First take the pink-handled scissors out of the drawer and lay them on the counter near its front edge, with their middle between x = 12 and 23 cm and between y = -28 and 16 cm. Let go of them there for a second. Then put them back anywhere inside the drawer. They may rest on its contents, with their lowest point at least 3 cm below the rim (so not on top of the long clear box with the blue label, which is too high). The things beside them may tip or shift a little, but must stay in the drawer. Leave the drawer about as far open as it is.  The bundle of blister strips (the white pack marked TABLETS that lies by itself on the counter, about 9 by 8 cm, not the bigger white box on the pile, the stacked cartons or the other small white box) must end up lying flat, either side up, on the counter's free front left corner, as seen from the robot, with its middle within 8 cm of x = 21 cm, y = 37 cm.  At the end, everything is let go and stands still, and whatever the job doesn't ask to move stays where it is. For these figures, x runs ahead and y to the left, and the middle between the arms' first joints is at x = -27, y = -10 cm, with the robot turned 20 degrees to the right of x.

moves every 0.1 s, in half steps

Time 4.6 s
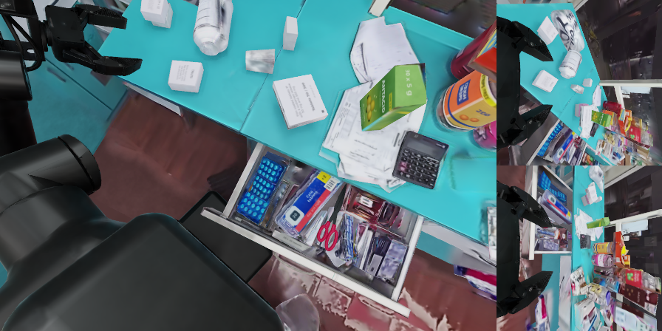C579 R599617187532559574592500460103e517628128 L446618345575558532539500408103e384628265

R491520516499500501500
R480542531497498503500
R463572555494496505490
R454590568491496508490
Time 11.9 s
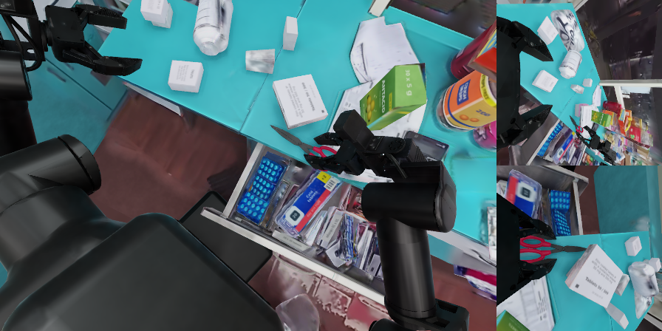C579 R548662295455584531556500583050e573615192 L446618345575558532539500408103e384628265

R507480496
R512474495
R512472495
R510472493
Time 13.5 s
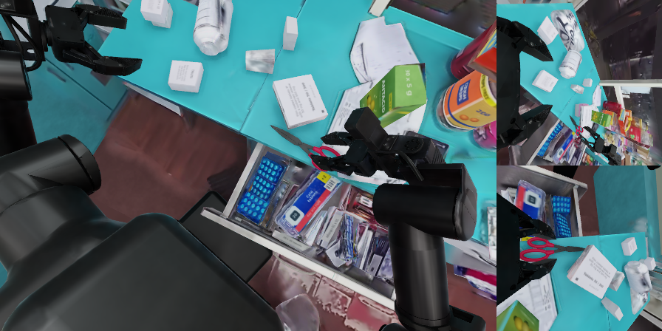C579 R551655293455584531556500583050e575613191 L446618345575558532539500408103e384628265

R492516500507502481500
R484526501505502485500
R480528502502500493500
R486530505
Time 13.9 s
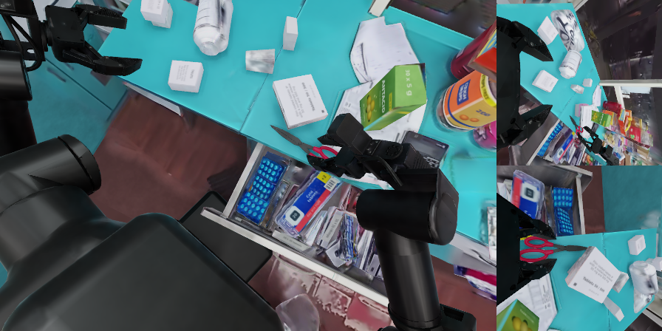C579 R549659294464586535557491582050e574614189 L446618345575558532539500408103e384628265

R484528506
R491520505500500500460
R496512504500500500460
R499508501500500500460
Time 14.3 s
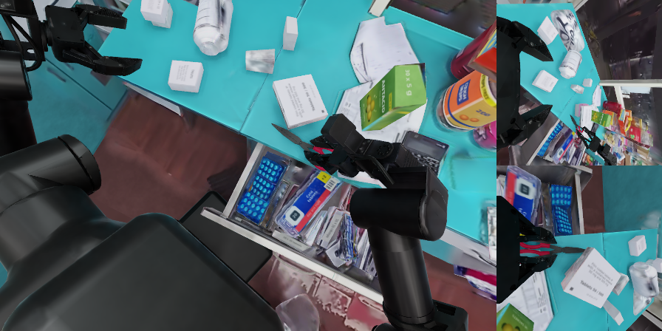C579 R547660295463586535556490582022e573615190 L446618345575558532539500408103e384628265

R501510499497500500472
R504512496497502500484
R506512497
R506512497
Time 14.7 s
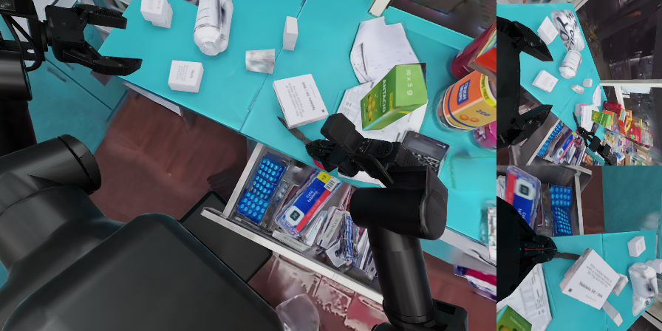C579 R547660295463586535556491582000e573615190 L446618345575558532539500408103e384628265

R506512497
R506512497
R506512497
R510500496497502500518
R514488495497504503518
R519484497495506507534
R518482500497506508525
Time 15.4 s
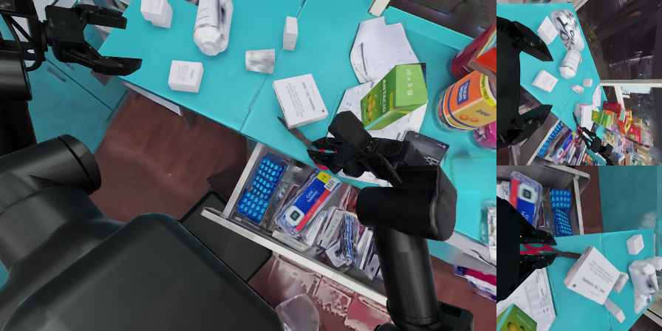C579 R549658294461586534558495581025e574614190 L446618345575558532539500408103e384628265

R520484501495506510535
R517486501495504512524
R513492502498504507516
R505498503500502500506
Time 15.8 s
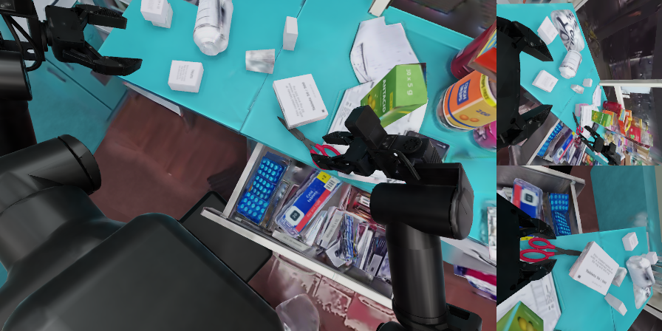C579 R552656294457584533561500580053e574613191 L446618345575558532539500408103e384628265

hold
hold
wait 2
R497508505499508499500
R494514511497516497500
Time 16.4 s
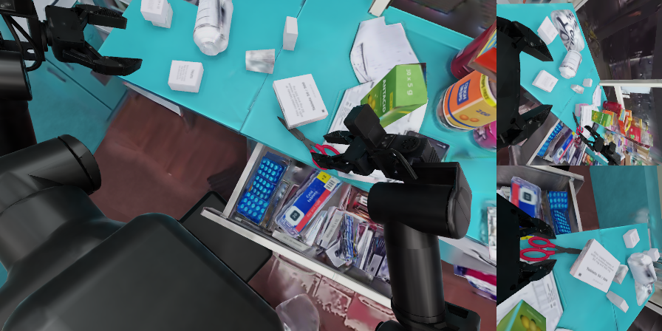C579 R552657295459585534564500577054e574614192 L446618345575558532539500408103e384628265

R487518512497516497500
R487518509497514497500
R488520505497506500500
R488522505
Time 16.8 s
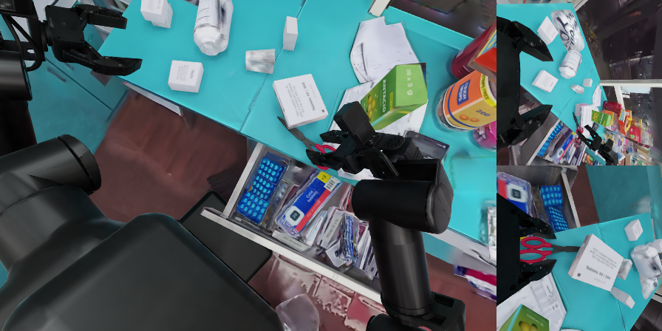C579 R550660297463586536570500572054e572616194 L446618345575558532539500408103e384628265

R493524504500500500495
R494522503500500500495
R496516501499500501460
R497510500499500501460
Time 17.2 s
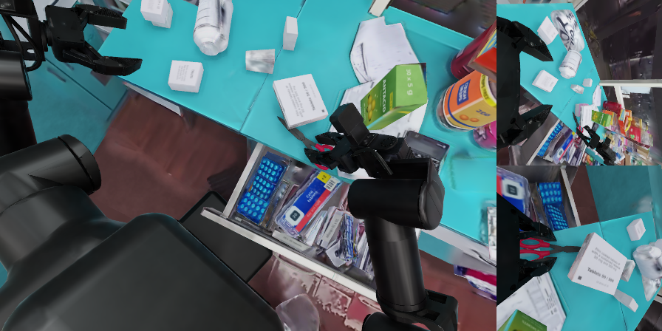C579 R549663298463586536570500572042e571617194 L446618345575558532539500408103e384628265

R499506499500500500460
R501506499500502500466
R501506499500502500466
R501506499500500500466
